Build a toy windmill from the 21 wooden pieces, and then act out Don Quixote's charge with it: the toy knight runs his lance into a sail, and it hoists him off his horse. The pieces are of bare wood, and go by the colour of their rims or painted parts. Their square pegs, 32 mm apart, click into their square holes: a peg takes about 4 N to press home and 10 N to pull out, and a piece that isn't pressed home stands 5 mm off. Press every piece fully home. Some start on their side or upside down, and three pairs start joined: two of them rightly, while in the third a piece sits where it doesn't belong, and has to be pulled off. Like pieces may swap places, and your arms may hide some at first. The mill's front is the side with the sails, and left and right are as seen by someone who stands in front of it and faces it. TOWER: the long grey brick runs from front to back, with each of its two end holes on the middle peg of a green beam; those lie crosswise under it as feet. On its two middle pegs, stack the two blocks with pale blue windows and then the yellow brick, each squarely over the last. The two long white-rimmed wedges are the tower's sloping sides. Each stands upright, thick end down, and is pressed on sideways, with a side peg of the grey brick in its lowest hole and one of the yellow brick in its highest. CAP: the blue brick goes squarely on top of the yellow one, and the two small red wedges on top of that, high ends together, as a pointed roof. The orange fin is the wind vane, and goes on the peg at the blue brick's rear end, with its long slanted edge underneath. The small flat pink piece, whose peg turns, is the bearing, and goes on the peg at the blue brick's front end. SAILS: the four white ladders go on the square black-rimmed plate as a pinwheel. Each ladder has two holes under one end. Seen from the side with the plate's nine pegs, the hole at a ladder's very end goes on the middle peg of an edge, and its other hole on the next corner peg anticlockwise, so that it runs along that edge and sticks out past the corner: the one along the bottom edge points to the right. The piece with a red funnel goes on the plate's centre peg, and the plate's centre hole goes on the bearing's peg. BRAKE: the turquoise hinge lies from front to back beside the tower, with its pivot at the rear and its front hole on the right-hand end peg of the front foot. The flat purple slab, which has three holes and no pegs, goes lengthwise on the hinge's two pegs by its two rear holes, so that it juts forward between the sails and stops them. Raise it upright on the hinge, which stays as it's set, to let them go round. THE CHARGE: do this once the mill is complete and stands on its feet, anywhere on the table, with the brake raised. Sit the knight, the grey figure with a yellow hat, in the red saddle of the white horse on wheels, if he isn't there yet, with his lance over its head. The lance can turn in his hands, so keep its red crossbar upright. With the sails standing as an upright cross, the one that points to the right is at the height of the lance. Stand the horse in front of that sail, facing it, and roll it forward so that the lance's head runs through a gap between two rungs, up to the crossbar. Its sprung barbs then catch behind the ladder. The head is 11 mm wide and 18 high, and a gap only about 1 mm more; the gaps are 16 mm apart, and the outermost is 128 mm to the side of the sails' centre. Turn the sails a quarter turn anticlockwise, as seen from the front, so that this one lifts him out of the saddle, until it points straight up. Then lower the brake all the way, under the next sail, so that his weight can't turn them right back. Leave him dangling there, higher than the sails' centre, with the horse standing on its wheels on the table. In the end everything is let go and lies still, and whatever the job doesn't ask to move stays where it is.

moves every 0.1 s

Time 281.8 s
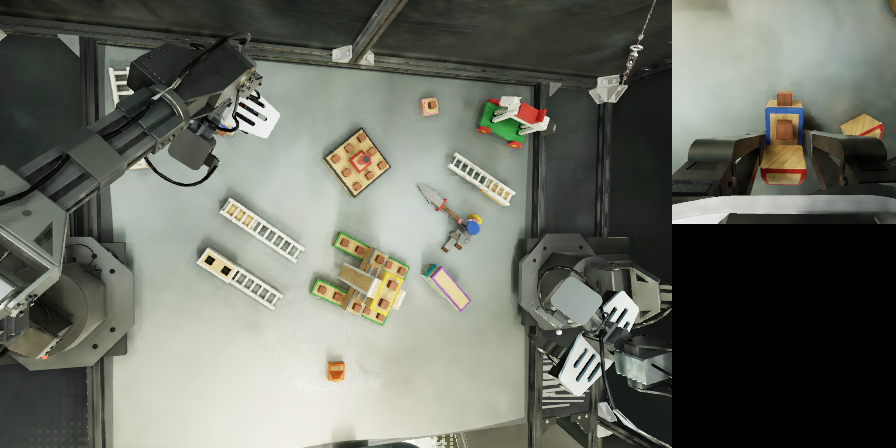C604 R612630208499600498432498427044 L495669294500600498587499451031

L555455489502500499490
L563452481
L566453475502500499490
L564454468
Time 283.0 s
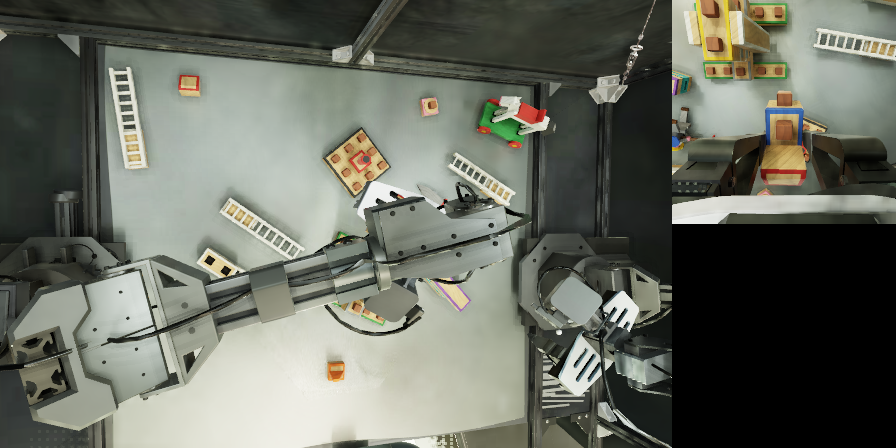C604 R612630208499600498432498427044 L549631248498600500590501456031

L519486423500500499490
L512496432501500499490
L506502441
L502505462
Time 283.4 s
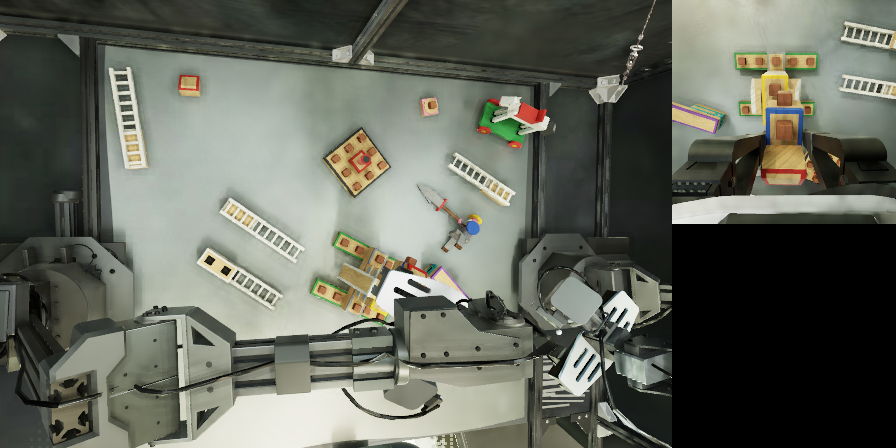C604 R612630208499600498432498427044 L552631225498600501590502456031

L500506477
L499502491500499498490
L499496497499499497490
L499492499499500496490
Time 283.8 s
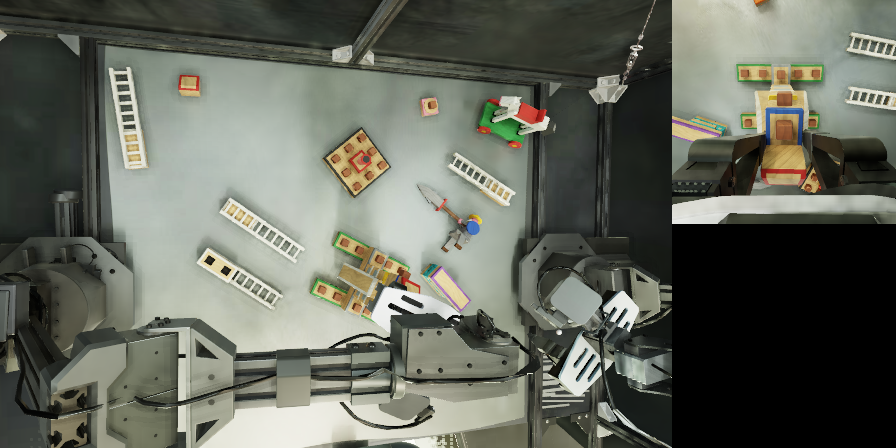C604 R612630208499600498432498427044 L552636221497600501590503456031

L500490499499500496490
L500489500499500496490
L500489499499500496490
L500489499500500496490
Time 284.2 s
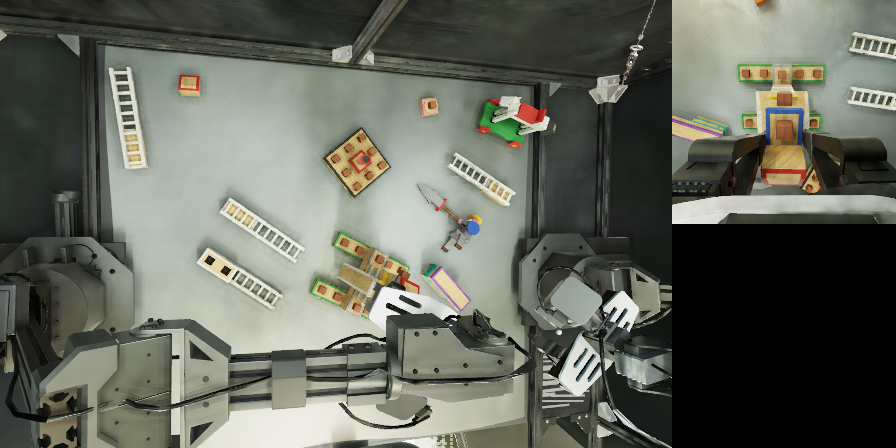C604 R612630208499600498432498427044 L552636221498600500590502456031

L500489500
L500488499
L500491499
L500494499
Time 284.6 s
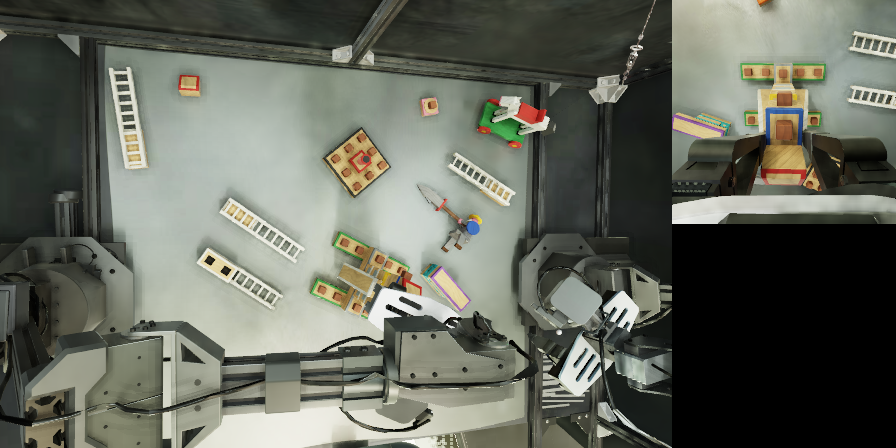C604 R612630208499600498432498427044 L552633221500600500590500456031

L500497500
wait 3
L500501500
hold
L500503500
L500505499
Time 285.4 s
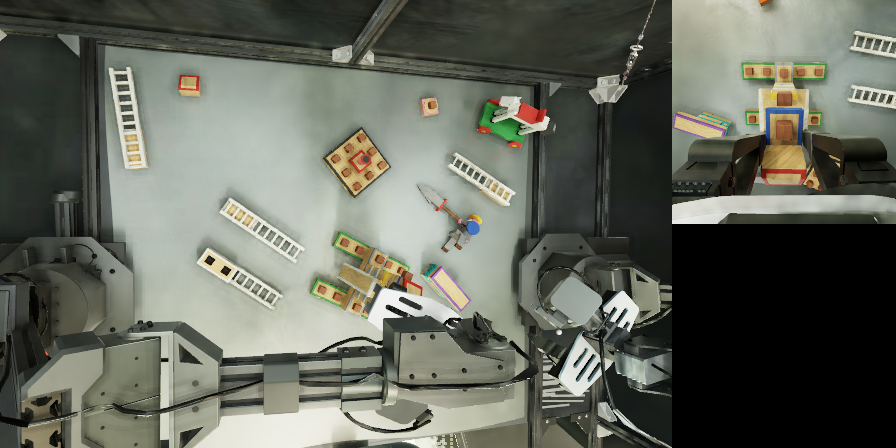C604 R612630208499600498432498427044 L552634221501600500590499456031

L500506500
L500505500
L500504500
L500503500
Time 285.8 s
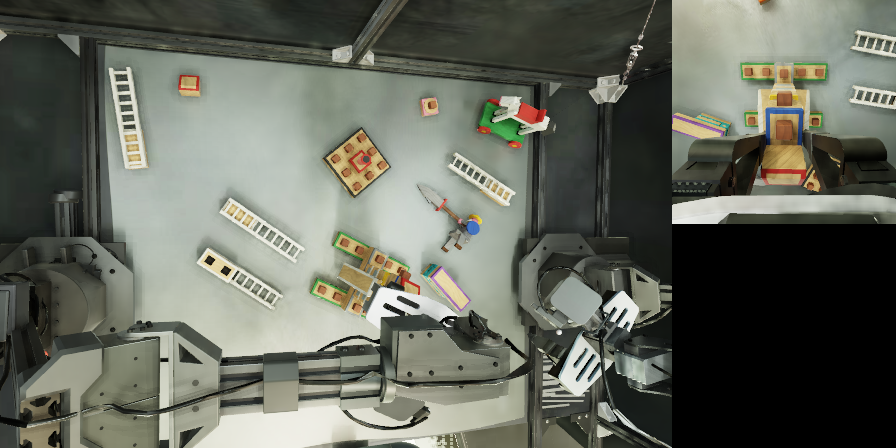C604 R612630208499600498432498427044 L552635221501600500590499456031

hold
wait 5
L500500499
L499500498
L499501498
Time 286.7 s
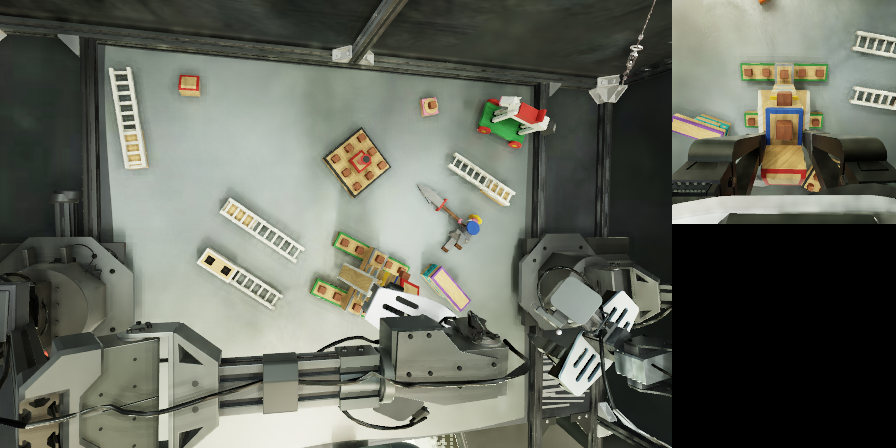C604 R612630208499600498432498427044 L552636221501600500590499456031

L500502499
L501503500499500501490
L501504500
L500505500
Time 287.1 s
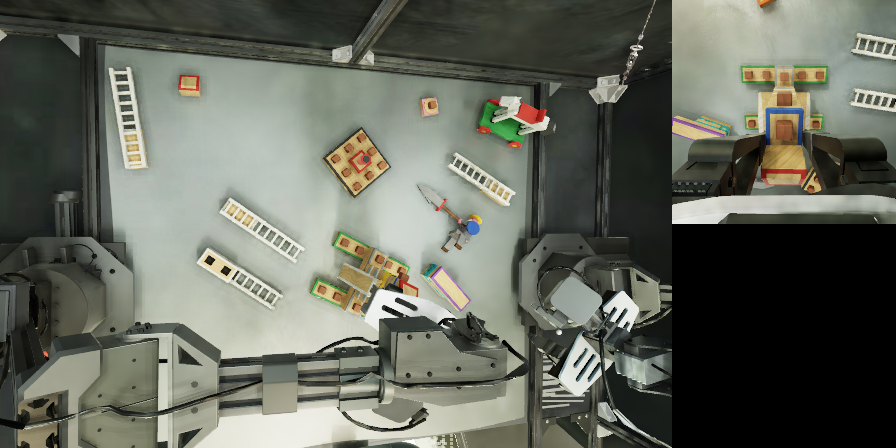C604 R612630208499600498432498427044 L552636220501600500590499456031

L501506502
L501508502500500502490
L500511502
L499513502500500503490
L498515503500499504490
L498518503500499504490
L498520502500500504490
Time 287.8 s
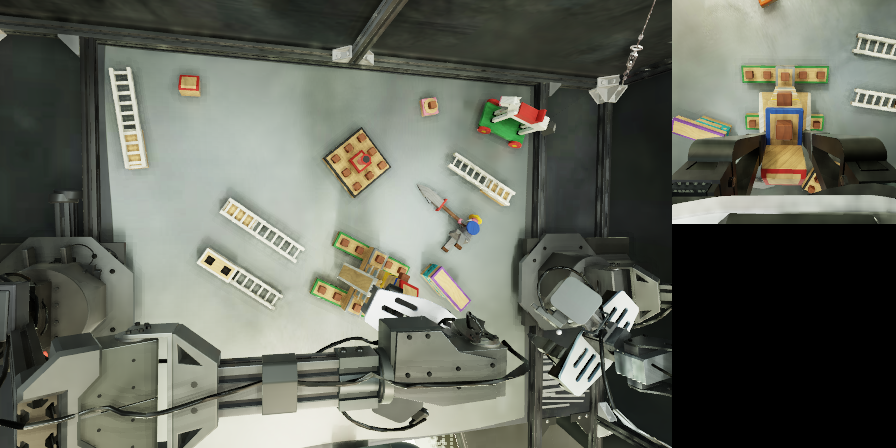C604 R612630208499600498432498427044 L552636220501600500590499456031

L498523502500500505490
L498525503500499506490
L497527502500500506490
L496528502500500507490
L500500500500500500490
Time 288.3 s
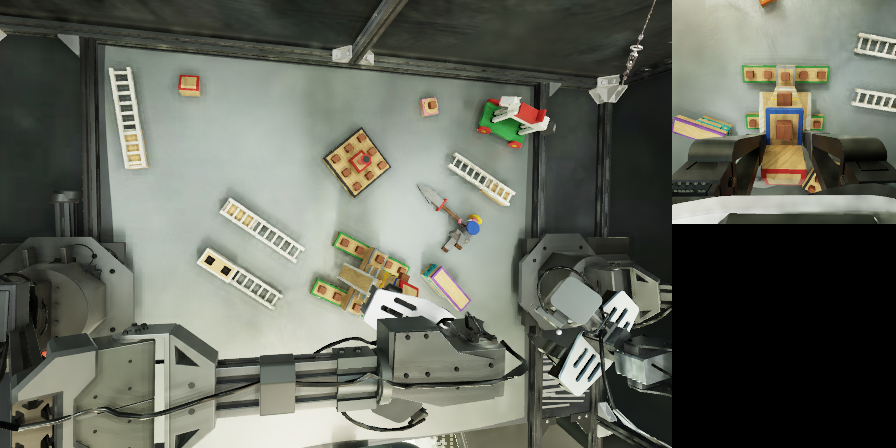C604 R612630208499600498432498427044 L552636220502600500590498456031

L500500500
L499504500
L499504500
L499504500
L499503500
L499502500
L500500501
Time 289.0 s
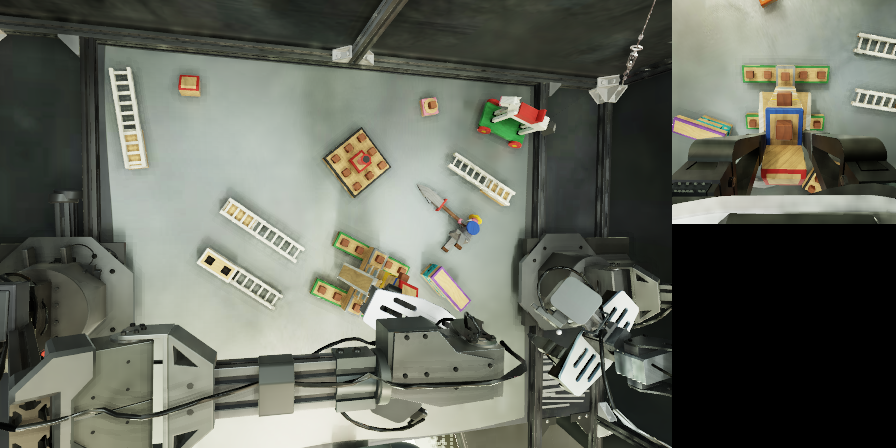C604 R612630208499600498432498427044 L552636220502600500590498456031

L500499500
L501499500
L502498500
L503498500
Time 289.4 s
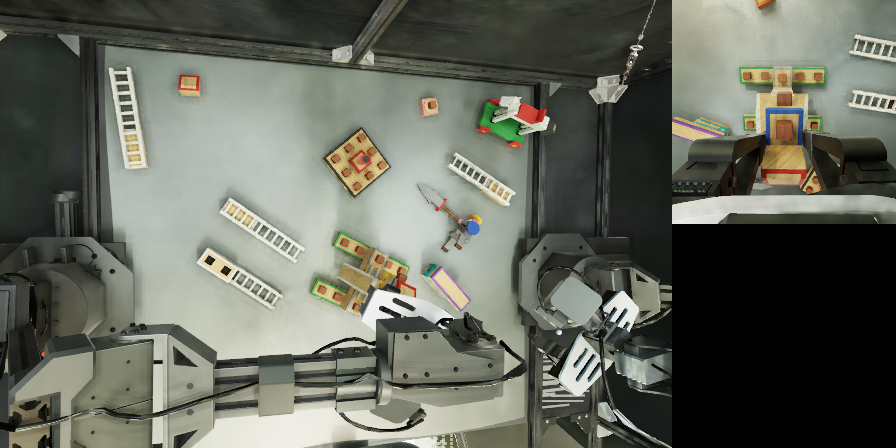C604 R612630208499600498432498427044 L551636220501600500590499456031

L503498500
L503498500
L503499500
L503500500
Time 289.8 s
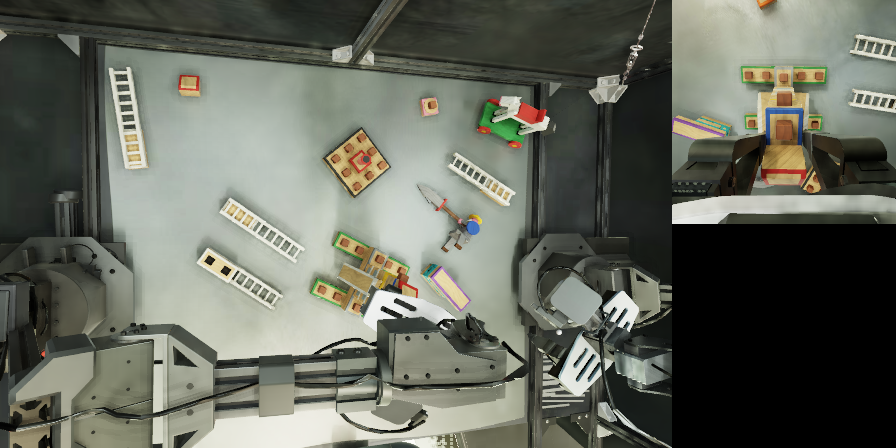C604 R612630208499600498432498427044 L552635220501600500590499456031

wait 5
L500501501
L500502501
L500503502
L500504503500500501490
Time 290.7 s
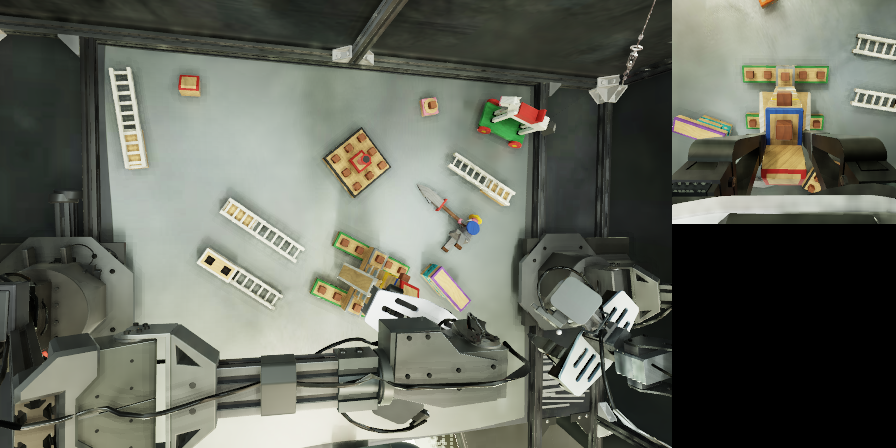C604 R612630208499600498432498427044 L552635220502600500590498456031

L500504503
L500504503
L500502503
L500503503
L499503503
L499503503
L499503502
L499503502
L499502502
L499502502
L499502501
L499502501
L499502502501500501490
L499501503
L500503503
L500504503
L499506504501500502490
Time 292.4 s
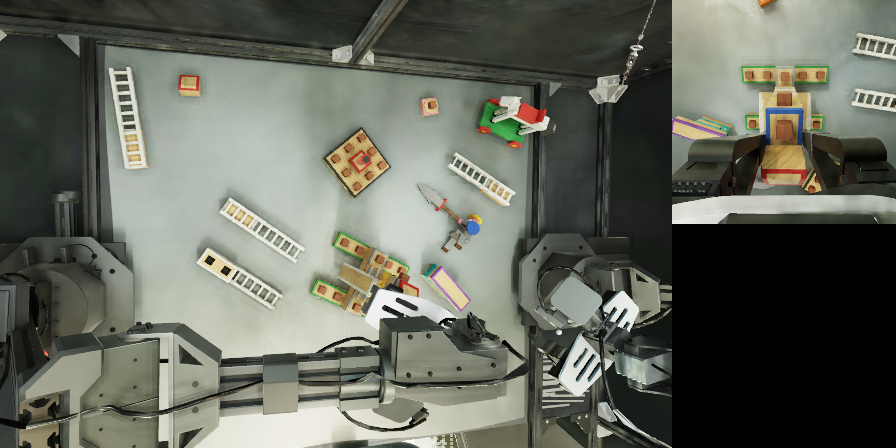C604 R612630208499600498432498427044 L552636220501600500590499456031

L499506503
L499507505
L499507507
L499507504
L499507501
L499507498
L500508501
L502508503
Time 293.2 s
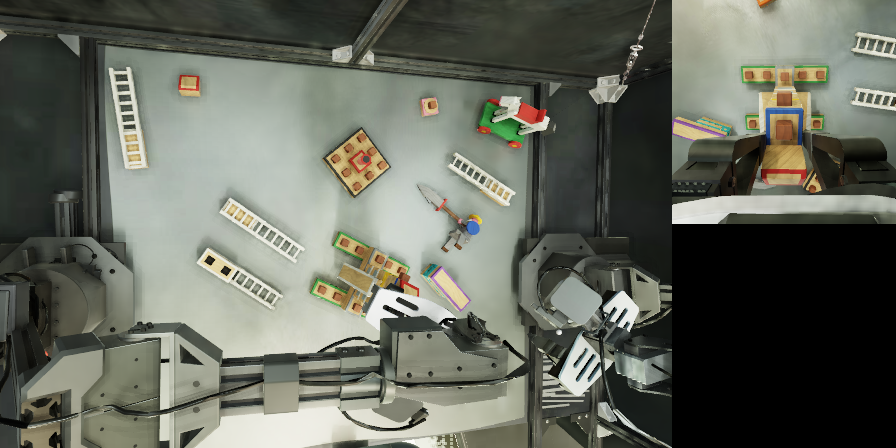C604 R612630208499600498432498427044 L552636220501600500589499455031

L500508503
L497508503501499503490
L497508503501499503490
L499508502
L499511502
L498514502500499503490
L497515503500499503490
L497517503501499504490
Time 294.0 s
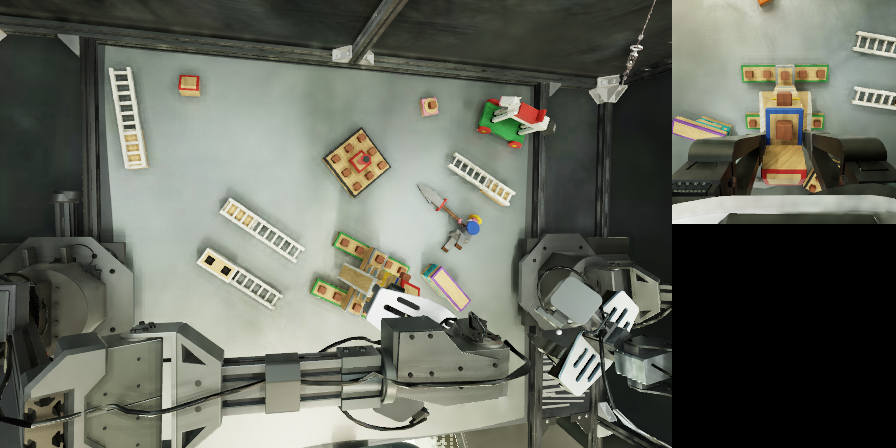C604 R612630208499600498432498427044 L552636220501600500589499455031

L497520504501499505490
L496522503501499505490
L495525504501499506490
L495527503500499506490
L500500500500500500490
L500500500
L500502499
L500503500
L500502500
L499502500
L499501500
L500498500
L500498500
L500496499
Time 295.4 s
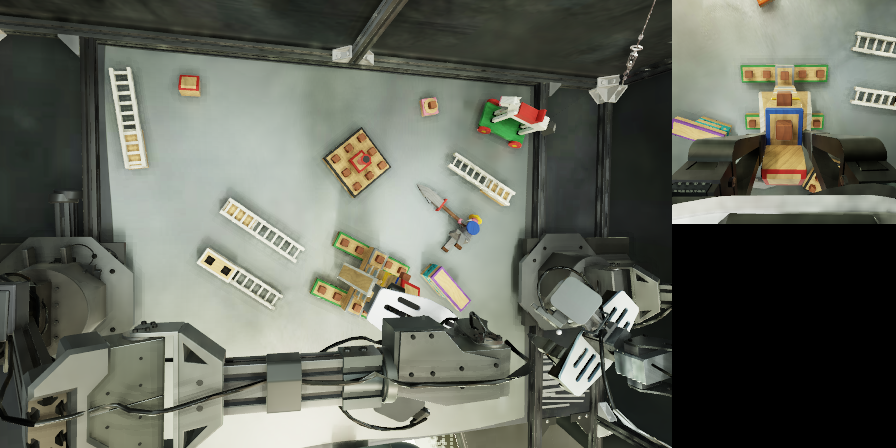C604 R612630208499600498432498427044 L552636220500600500589500455031

L500497500
L500497500
L500497499
L500497499
L500497499
L500497499
L501497499
L501497499
L500498499
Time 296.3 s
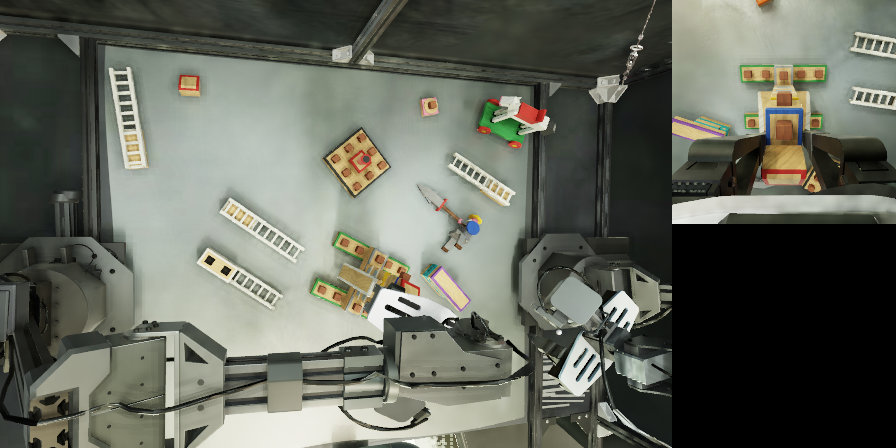C604 R612630208499600498432498427044 L552635220500600500589500455031

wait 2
L500500500
L500500501
L500501501
L499502502
L499503502
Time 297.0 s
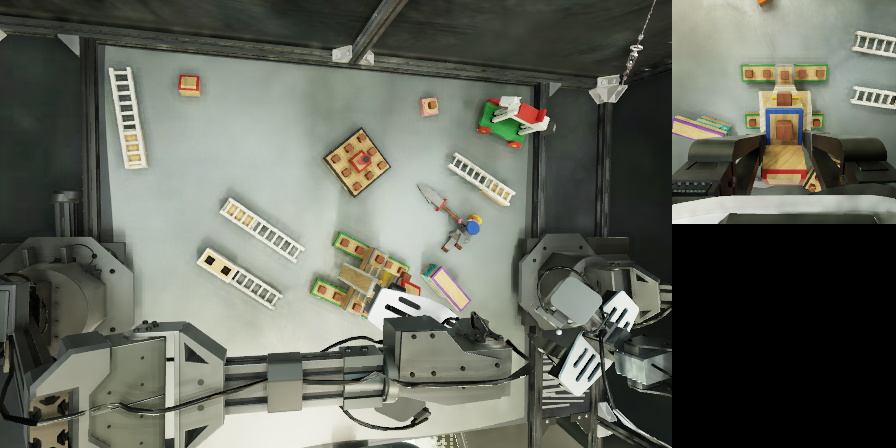C604 R612630208499600498432498427044 L553636220500600500589500455031

L498503502
L498501501
L498501501
L498502501
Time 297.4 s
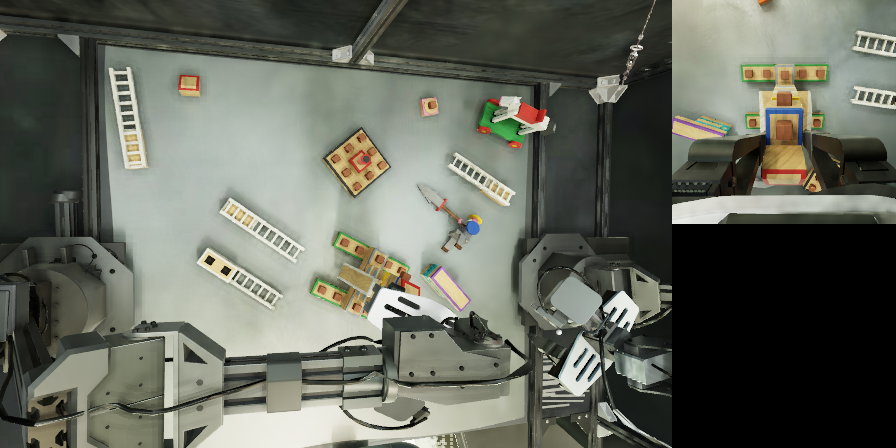C604 R612630208499600498432498427044 L553636220501600500589500455031

L498502501
L498501501
L498501501
hold
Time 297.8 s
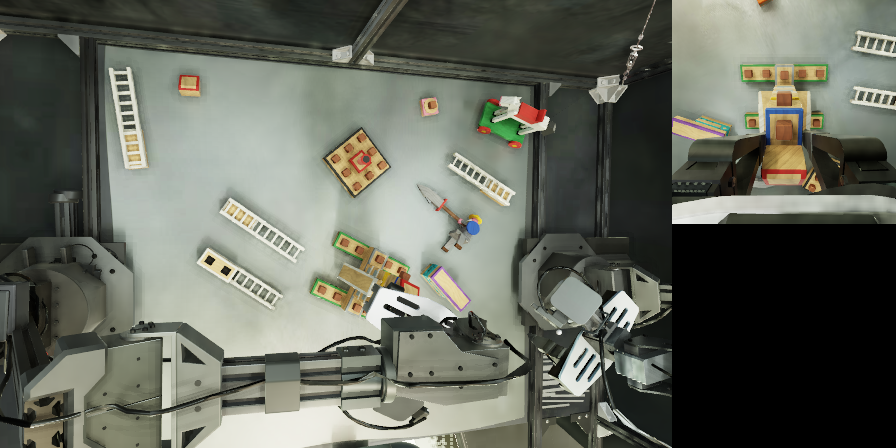C604 R612630208499600498432498427044 L552636221500600500590500455031

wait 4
L501501501
L501502501
L501503503
L501503506
L500503503
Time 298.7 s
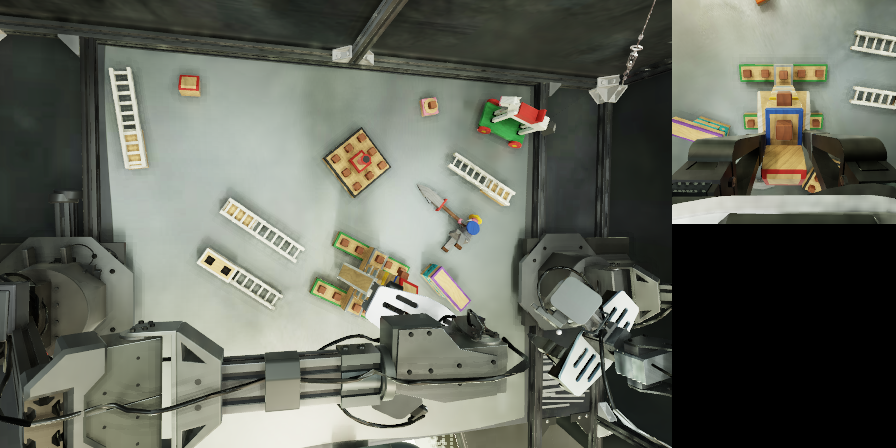C604 R612630208499600498432498427044 L552637221500600500589500455031

L500502498
L500502495
L501501495
L502502499
L503502502
L501502501
L498502500500499501490
L500502499
L501502500
L501504501
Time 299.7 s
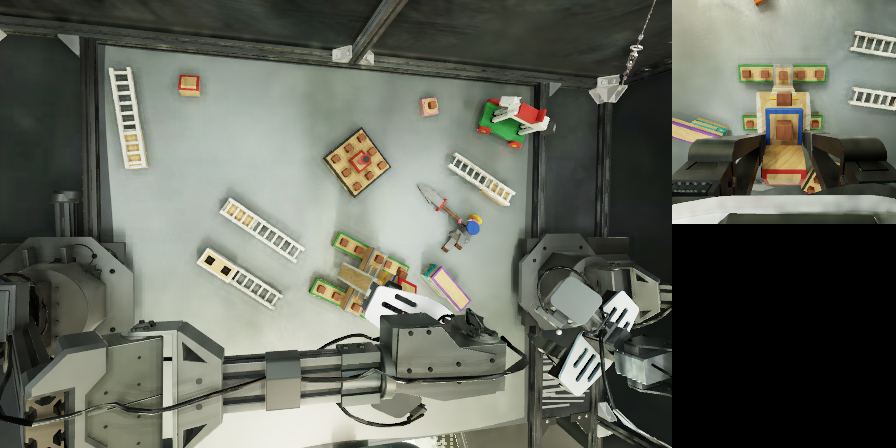C604 R612630208499600498432498427044 L552637221499600500589501455031

L501507500
L500509500
L500511500500499502490
L500512501
L499515500500500503490
L499517501500499503490
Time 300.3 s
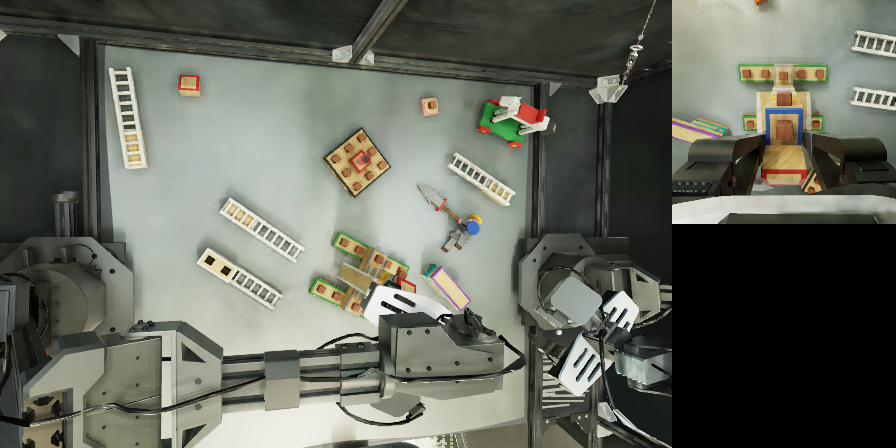C604 R612630208499600498432498427044 L552638221500600500589500455031

L498518501500499504490
L498520501500499504490
L498520501500499504490
L496522501500499505490
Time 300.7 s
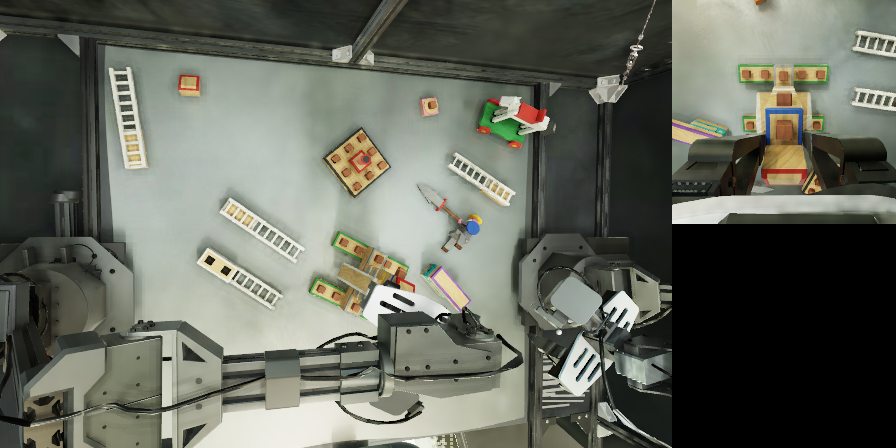C604 R612630208499600498432498427044 L552639221500600500589500455031

L496524501501499505490
L500500500500500500490
L500500500
L500503500
L500504500
L500503501500499501519
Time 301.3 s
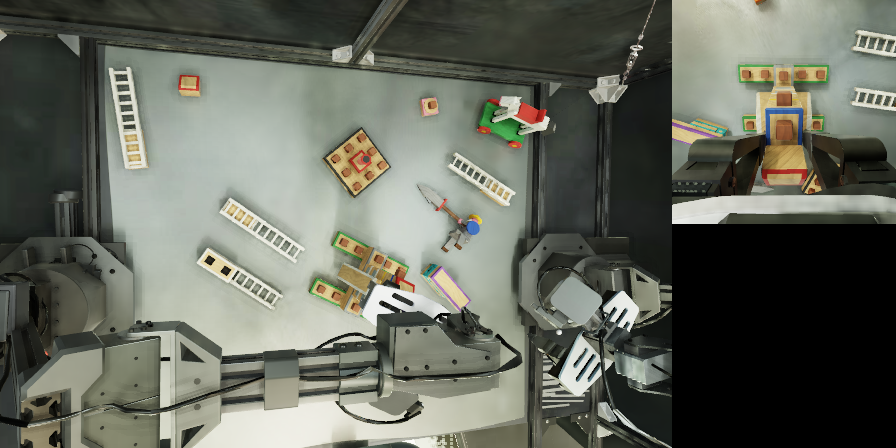C604 R612630208499600498432498427044 L552639221500600500589500455032

L499503500500500501519
L500503500500500501517
L500503499
hold
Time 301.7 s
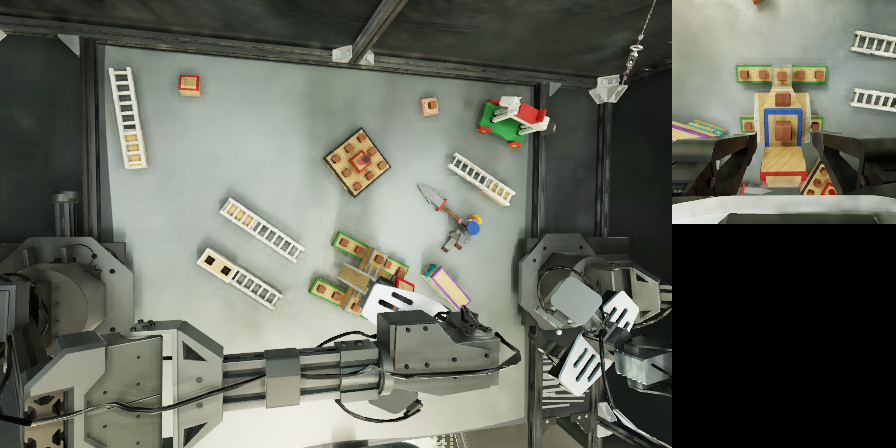C604 R612630208499600498432498427044 L551639221499600500589501455049

hold
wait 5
L501497500
L501495500
L501490500
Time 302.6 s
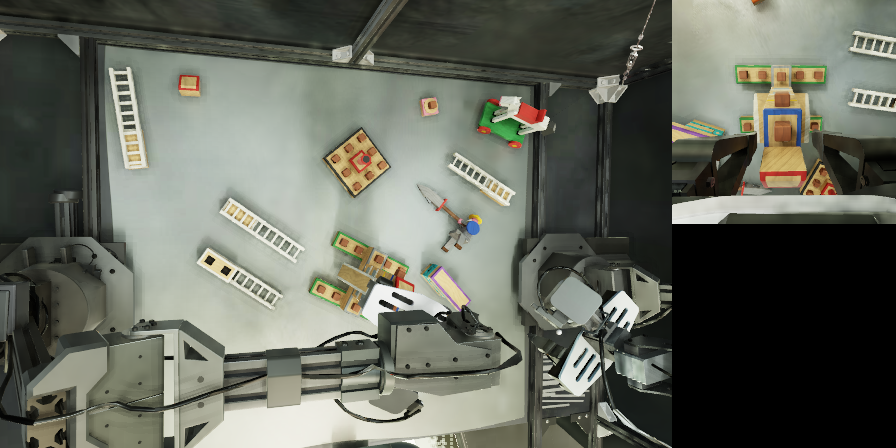C604 R612630208499600498432498427044 L551639221498600500589502455049

L501487500
L499479496500498499500
L496474492500496498500
L487466488500487497500
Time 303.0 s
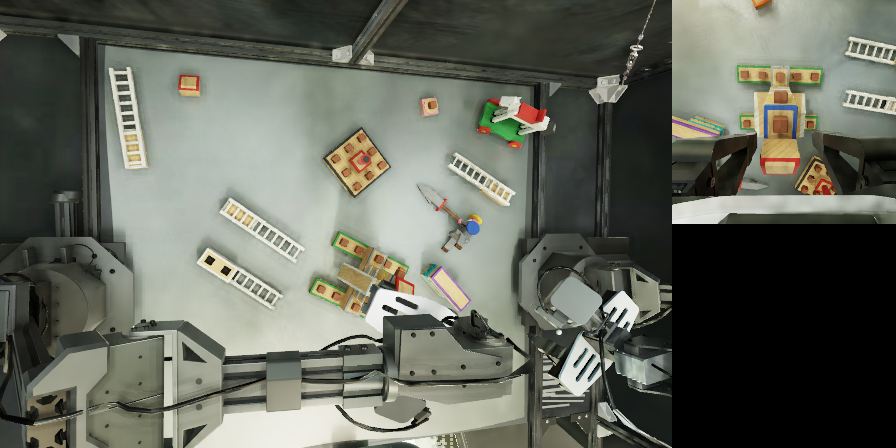C604 R612630208499600498432498427044 L550634221497600500592502460049

L479456483500479496500
L466455492500467495500
L457461503500458496500
L454474527500450497500
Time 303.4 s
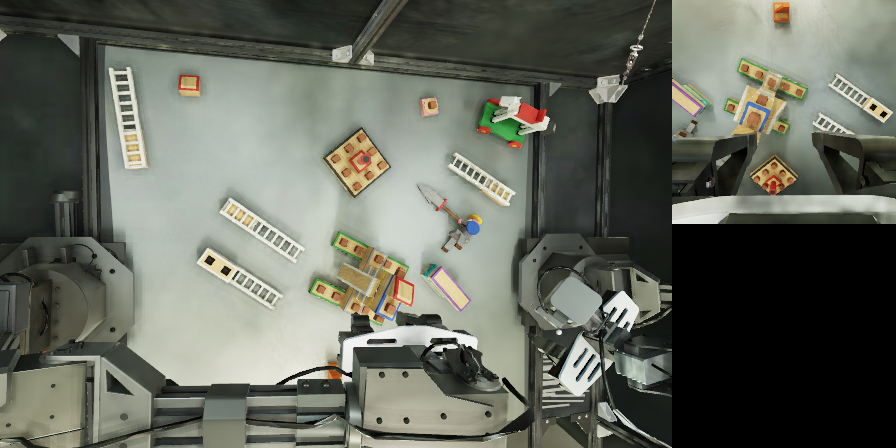C604 R612630208499600498432498427044 L538621219501600500600499503049

L455487544499446499500
L456503561499444500500
L457512566500445500500
L457518565500447501500
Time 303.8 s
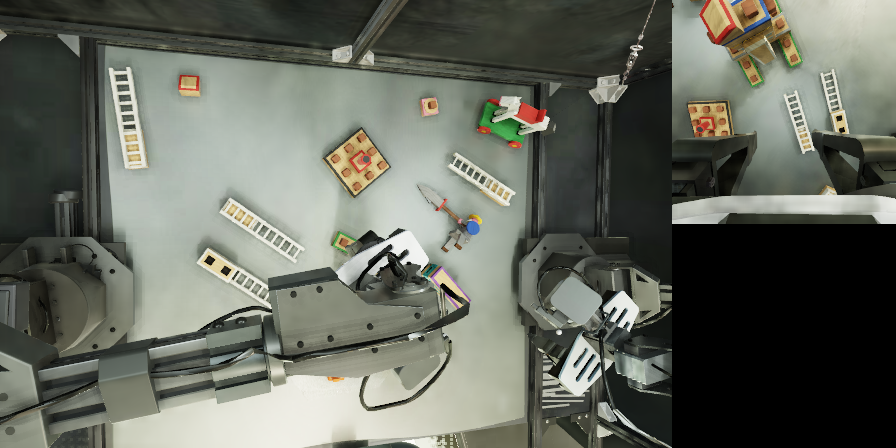C604 R612630208499600498432498427044 L522622239500600500574500567049

L456522562500448501500
L455525560500449501500
L453528558500449501500
L451531555500449501500
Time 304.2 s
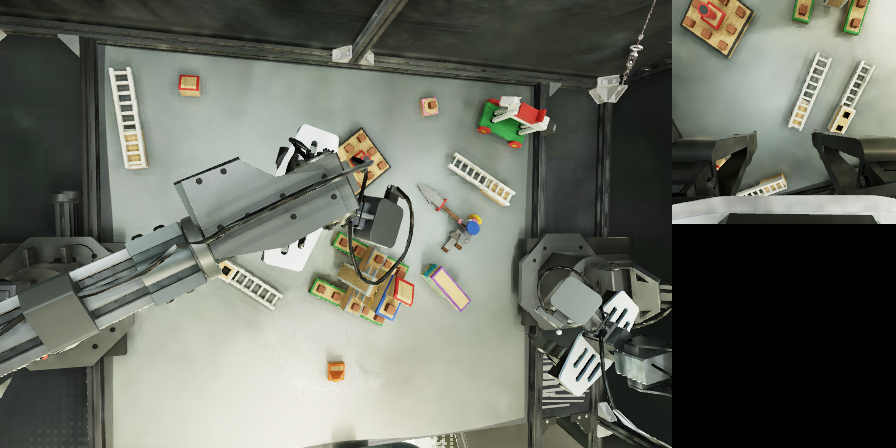C604 R612630208499600498432498427044 L506631261498600499518502598049

L448533552500448502500
L447535549500447502500
L447535547500446502500
L448537545501444501500
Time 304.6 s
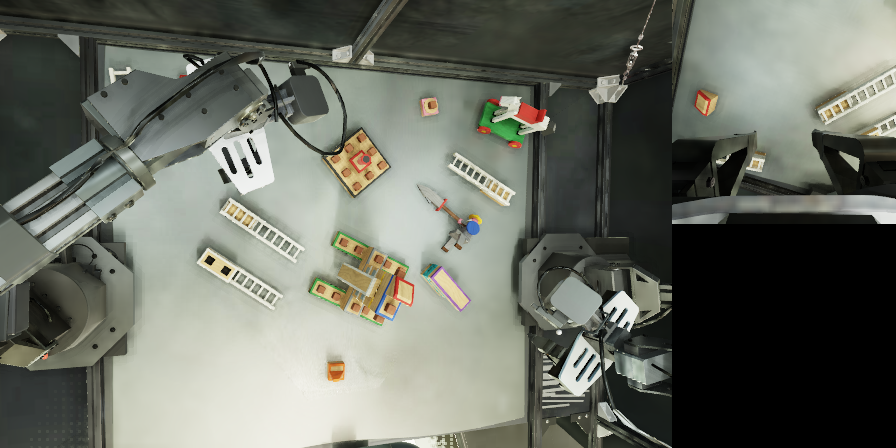C604 R612630208499600498432498427044 L487643278497600497452501588049

L450539544501443501500
L460542546502442501500
L469543548502442501500
L484540546503450500500
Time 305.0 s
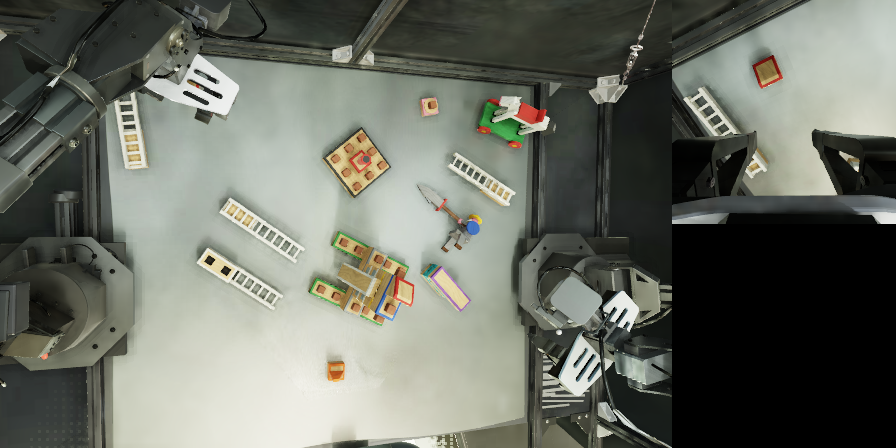C604 R612630208499600498432498427044 L473657294498600497405499533049

L495535544503457500500
L505524535503471499500
L509517527503481499500
L507508516503491499500
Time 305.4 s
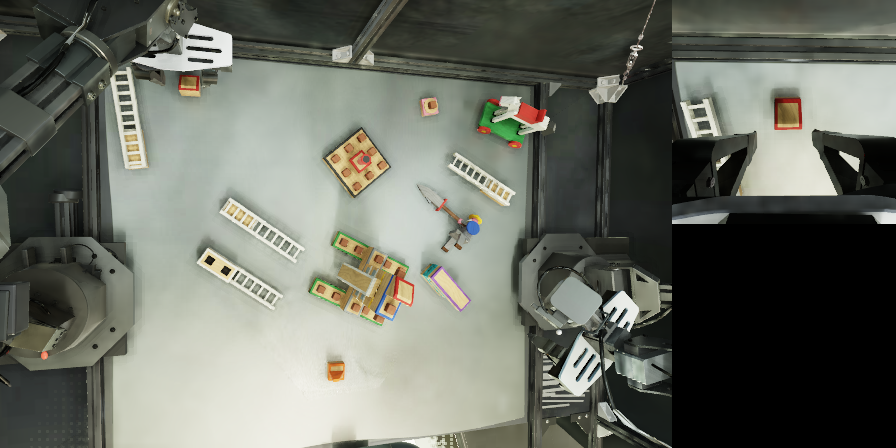C604 R612630208499600498432498427044 L474665304500600499400500498049

L504503509502497499500
L502501505
L501501504
L501500503
L501500503
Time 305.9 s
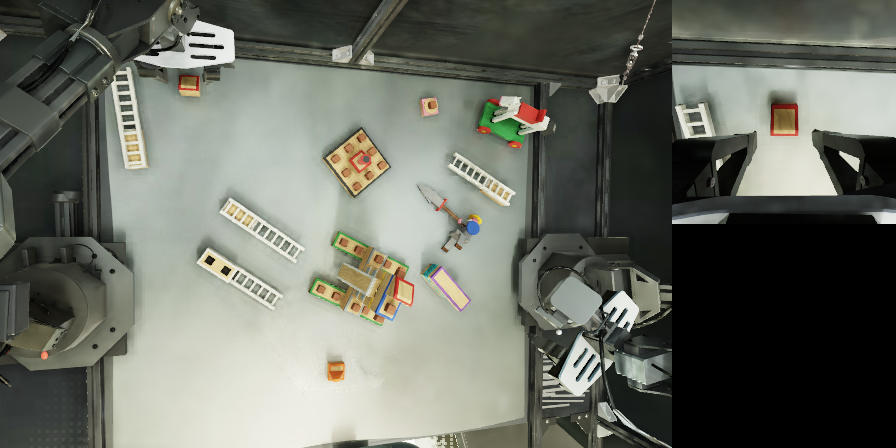C604 R612630208499600498432498427044 L475665305500600500400500496049

L500500502
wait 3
L500502500
L500505501
L500509500500500501500
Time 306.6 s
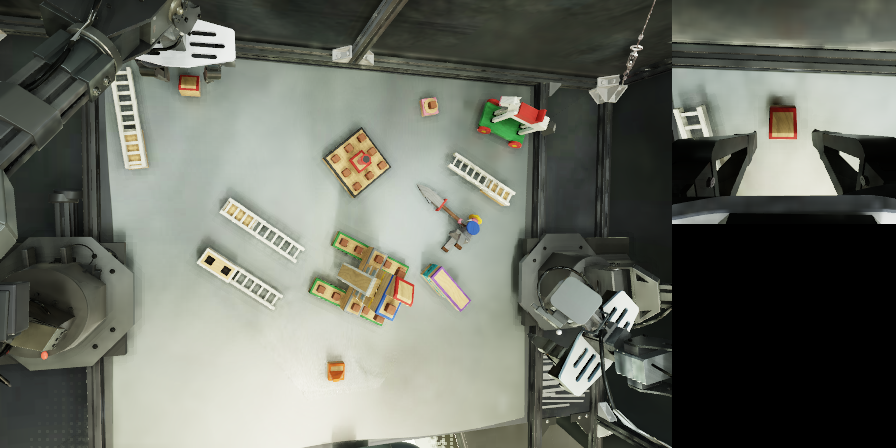C604 R612630208499600498432498427044 L475666306501600501400501496049

L500513499
L500517498
L499520497
L498520496
